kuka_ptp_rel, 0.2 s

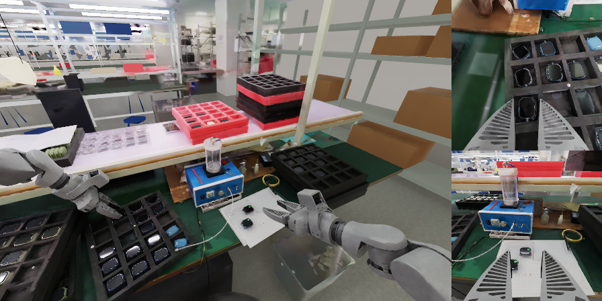R joints -99 -33 7 -136 27 -41 14, 358 -151 153, 76 45 -47, 51 -86 0, 61. L joints -22 61 143 -50 -65 -9 -51, 417 481 62, 28 -34 -90, -83 -55 -5, 45. Base. Camera -115 26 671, 86 0 -51, 0 -100 0

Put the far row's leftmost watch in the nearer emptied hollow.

R: PTP_REL {A1 -0.11, A2 -0.02, A3 0.06, A4 0.00, A5 0.10, A6 0.12, A7 0.03}
R: GRIP(62.5)
L: PTP_REL {A1 1.15, A2 -0.64, A3 -0.74, A4 1.90, A5 -0.62, A6 -0.55, A7 -1.30}
L: GRIP(36.0)
